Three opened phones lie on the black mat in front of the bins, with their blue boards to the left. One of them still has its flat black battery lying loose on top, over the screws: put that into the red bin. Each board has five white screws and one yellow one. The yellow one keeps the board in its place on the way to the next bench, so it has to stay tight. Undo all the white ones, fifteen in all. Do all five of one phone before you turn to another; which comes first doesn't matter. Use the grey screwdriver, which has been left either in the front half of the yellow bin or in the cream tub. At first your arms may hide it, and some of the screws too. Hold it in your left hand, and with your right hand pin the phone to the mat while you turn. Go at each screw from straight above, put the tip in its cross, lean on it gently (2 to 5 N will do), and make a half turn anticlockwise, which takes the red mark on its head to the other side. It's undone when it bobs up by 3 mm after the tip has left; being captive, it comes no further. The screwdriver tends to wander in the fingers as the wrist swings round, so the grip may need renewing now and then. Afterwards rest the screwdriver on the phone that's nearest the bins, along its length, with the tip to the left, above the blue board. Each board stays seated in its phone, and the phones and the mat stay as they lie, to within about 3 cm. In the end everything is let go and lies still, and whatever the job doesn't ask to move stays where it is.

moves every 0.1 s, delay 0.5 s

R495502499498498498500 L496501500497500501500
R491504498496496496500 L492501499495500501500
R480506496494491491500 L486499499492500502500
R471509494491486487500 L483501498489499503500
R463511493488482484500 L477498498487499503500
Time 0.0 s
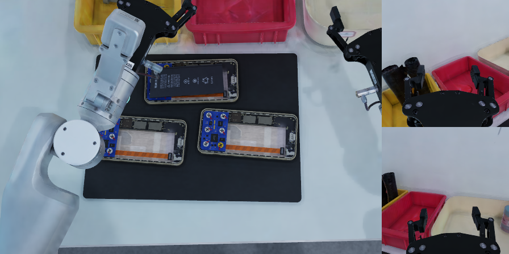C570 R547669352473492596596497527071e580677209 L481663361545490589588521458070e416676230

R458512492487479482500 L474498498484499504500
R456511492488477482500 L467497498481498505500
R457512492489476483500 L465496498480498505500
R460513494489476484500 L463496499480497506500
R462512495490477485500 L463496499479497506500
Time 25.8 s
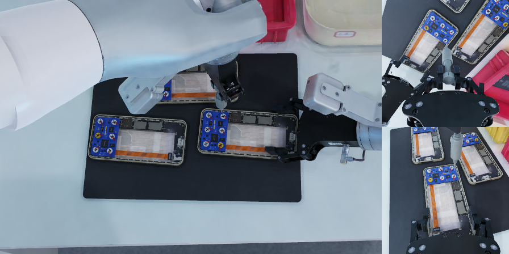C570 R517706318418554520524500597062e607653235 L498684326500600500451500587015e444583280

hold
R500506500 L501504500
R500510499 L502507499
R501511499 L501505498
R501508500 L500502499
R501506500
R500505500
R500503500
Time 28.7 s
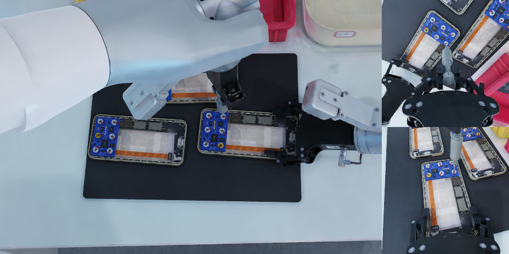C570 R517710318418554520523499597063e606655235 L499688326500600500449500586015e444585281

R500504500 L498503499500480501490e499502501
R500504500 L498503499499480500490
R500504500 L498503499499479501490
R500504500 L498503499500478501490
R500504500 L498503498500475501490e490507503
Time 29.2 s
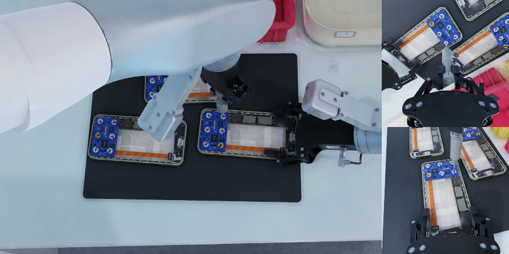C570 R517710318418554520523499597063e606655235 L498689326501600500422500563015e446583280

R500504500 L498503498500474501490e483513506
R500504500 L498503498499471500490
R500504500 L498503498499469500490
R500504500 L498503498499465500490e487512504
R500504500 L498503498500462500490e484515505
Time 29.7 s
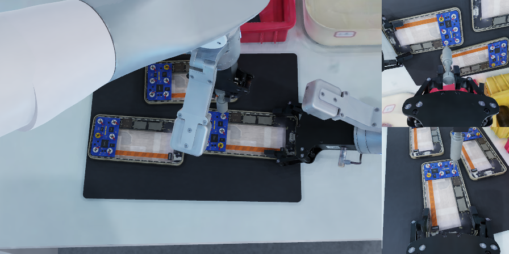C570 R517710318418554520523499597063e606655235 L498689326501600500403500526015e447582279

R500504500 L498503497499460500490
R500504500 L498503497499459500490
R500504500 L498503497499460500490
R500504500 L498503497499460500490
R500504500 L499503498500463500490
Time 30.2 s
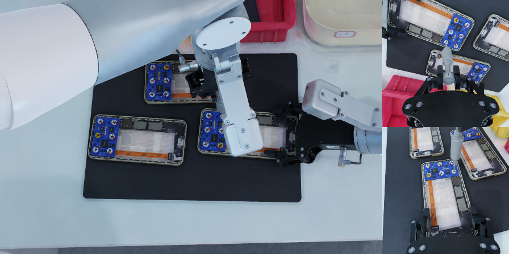C570 R517710318418554520523499597063e606655235 L497689326501600501409501458015e441586281

R500504500 L499503498500466500490e492514503
R500504500 L499503498500469500490e491516504
R500504500 L500503498499471500490
R500504500 L500503498499474500490
R500504500 L500503498500475500490
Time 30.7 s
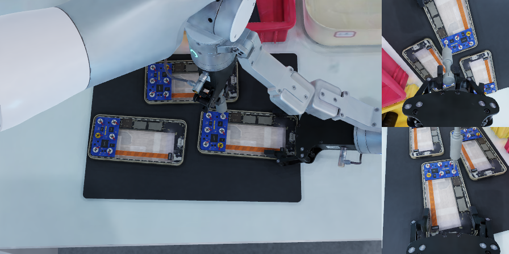C570 R517710318418554520523499597063e606655235 L497689326501600500458501409015e438589282

R500504500 L500503498500477500490
R500504500 L500503498500479500490
R500504500 L500503499499479500490
R500504500 L499503499500479501490
R500504500 L499503500500482501490e513484497
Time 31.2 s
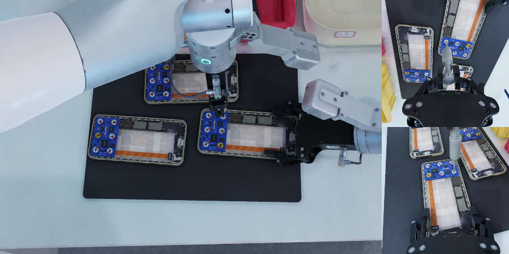C570 R517710318418554520523499597063e606655235 L497689325500600500513500401015e436594283

R500504500 L500503500500485501490e513486498
R500502500 L500494500500493501490
R500500500 L500486500
L500488500e505486496
L501494502e505489497
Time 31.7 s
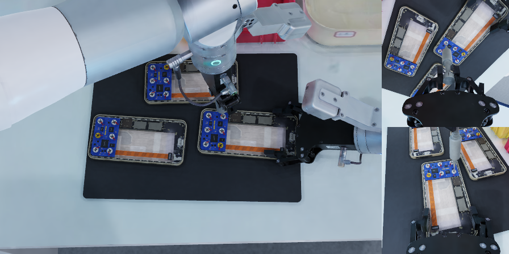C570 R517710318418554520523499597063e606655235 L497689325501600500550500413015e437593283

L499498502
hold
hold
hold
hold
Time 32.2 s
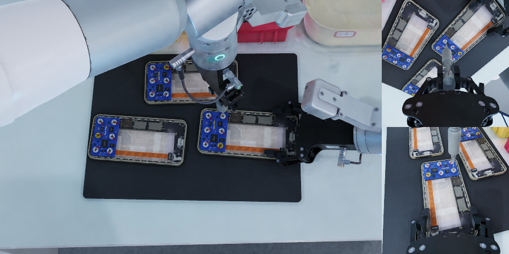C570 R517710318418554520524500597063e606654235 L497685324501600500558499419015e440587282

hold
L500500500500521500490
L499500500500542500490
L500500495499555500490e507485495
L494500492499563503490e506484494
L490500489499565505490e500490496
L490501489499560504490
L496500492499550501490
L498500495500547501490
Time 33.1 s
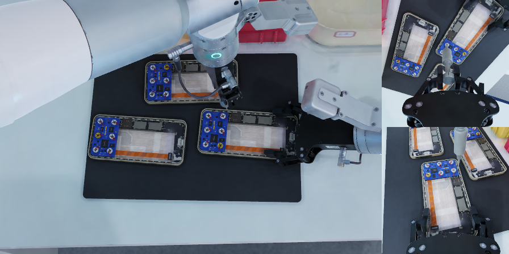C570 R517710318418554520524500597063e606654235 L499685326503600502534501406015e440586281

L499500494500548501490e488508502
L499500493500548501490e486512504
L503501492498547499490
L503501493498548499490
L503502496499548499490
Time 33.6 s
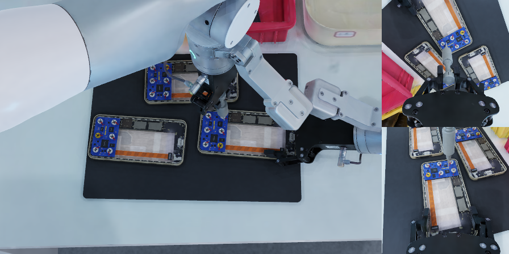C570 R517710318418554520524500597063e606654235 L497685323501600500433501425015e441581279

L503502497500547499490
L503503497499547499490e487525507
L503503497498548499490e482539509
L506504496498547498490
L505503495498550499490
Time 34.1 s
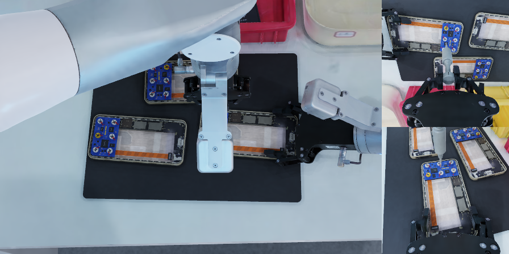C570 R517710318418554520524500597063e606654235 L497685320499600500402499519015e437585281

L497501496499539502490e510485497
L492501493498528504490e507489498
L491500492498518504490e504493498
L495500495499507502490
hold
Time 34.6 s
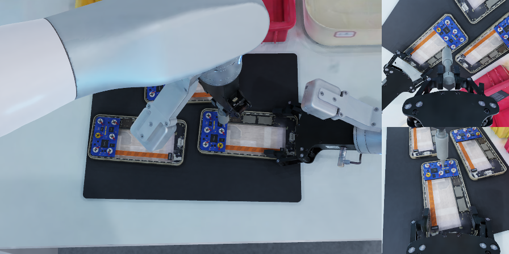C570 R517710318418554520524500597063e606654235 L499686321502600501435501576015e434592283

hold
hold
hold
hold
R500502499 L500502500
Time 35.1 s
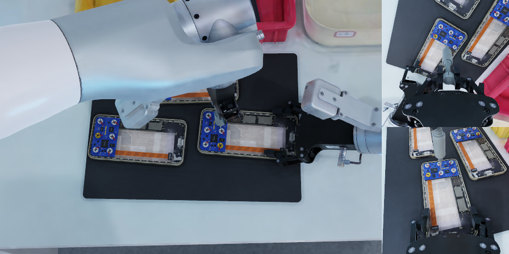C570 R517710318418554520524500597063e606655235 L498686319500600500460500592015e436589282

R500503499 L501504501
R500504500 L500505500e511491498
R501504499 L500505500e514486497
R501504499 L498503501
R501504499 L499505501
R501504499 L498504500500493501490
R501504499 L497503500500486500490e506494498
R501504499 L497503500500483500490e508491497
R501504499 L497503500500482501490
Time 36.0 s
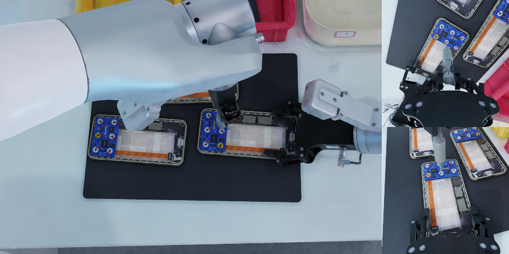C570 R517710318418554520524499597063e606655235 L498688319500600500461500592015e438586281

R501504499 L497503499499482501490
R501504499 L497503499499482501490
R501504499 L497503499500481502490
R501504499 L497503499500480502490e499502501
R501504499 L497503499500479501490e493506503
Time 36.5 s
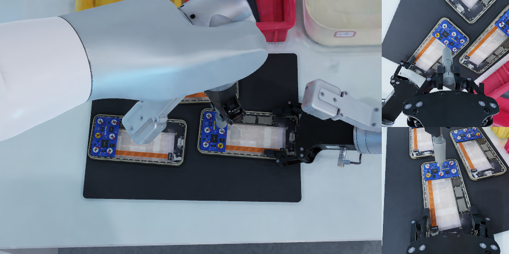C570 R517710318418554520524499597063e606655235 L498688320501600500442501581015e440583280

R501504499 L498503498499477500490
R501504499 L498503498499475501490
R501504499 L498503498500473501490e493505502
R501504499 L497503498500469501490e485511504
R501504499 L498503498499465500490
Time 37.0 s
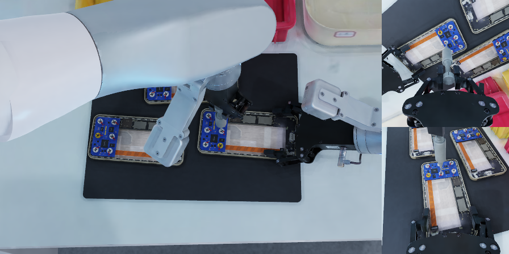C570 R517710318418554520524499597063e606655235 L498688320500600500416500554015e443580279

R501504499 L498503498499462500490
R501504499 L497503498500460500490e486513504
R501504499 L497503498500458500490e484516505
R501504499 L499503496498457499490
R501504499 L499503496499459500490
